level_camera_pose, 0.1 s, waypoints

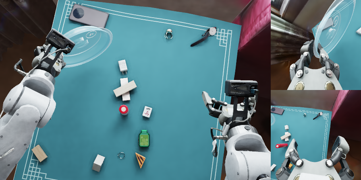R 261 683 107, 2 61 80, 100 0 -2, 121. L -248 709 258, 3 55 83, 74 55 -39, 10. Camera 948, 0 99 16, 100 0 0
R565671277502561580600500498121 L438677315503555583574555461010

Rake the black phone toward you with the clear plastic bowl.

L441675330505543590552576461000
